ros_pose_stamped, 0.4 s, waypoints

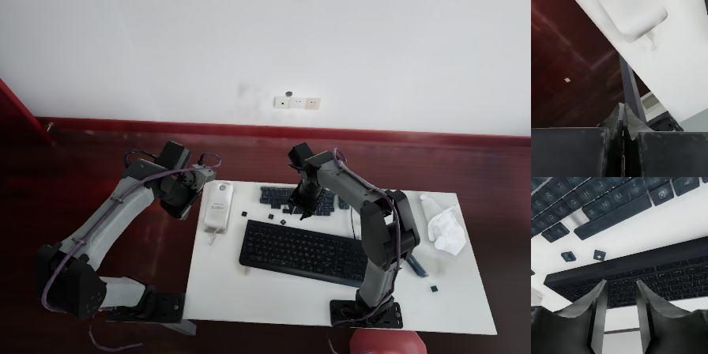R 280 -119 72, 4 5 -100, -51 -86 -6, 29. L 225 209 155, 17 -23 -96, -63 -77 7, 0. Camera -135 -7 988, 51 -1 -86, 3 -100 2
right_pose: {position: {x: 0.2798, y: -0.1193, z: 0.0724}, orientation: {x: -0.964, y: 0.263, z: -0.012, w: 0.028}}
right_gripper: {position: 0.0290}
left_pose: {position: {x: 0.2246, y: 0.2090, z: 0.1553}, orientation: {x: 0.933, y: -0.329, z: 0.122, w: 0.080}}
left_gripper: {position: 0.0000}

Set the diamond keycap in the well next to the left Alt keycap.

right_pose: {position: {x: 0.2875, y: -0.0920, z: 0.0557}, orientation: {x: -0.936, y: 0.348, z: 0.012, w: 0.044}}
right_gripper: {position: 0.0300}
left_pose: {position: {x: 0.2339, y: 0.2616, z: 0.1740}, orientation: {x: 0.951, y: -0.264, z: 0.155, w: 0.044}}
